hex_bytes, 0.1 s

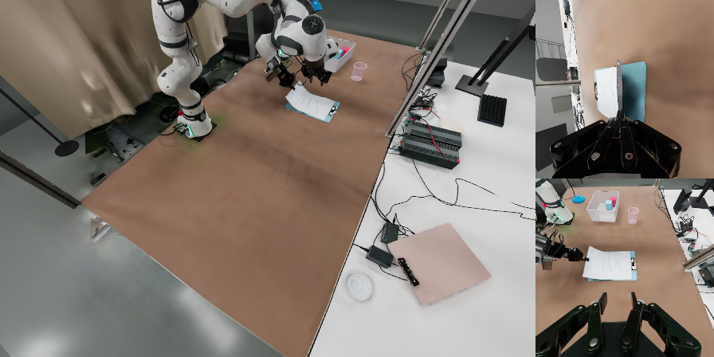R 231 589 969, 25 85 46, 87 1 -49, 52. L 158 822 1278, 62 70 -35, -61 71 34, 2. Camera 898, -1 82 57, 100 1 0

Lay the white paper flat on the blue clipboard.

8008008008008008006797FF83381281180380DFFF
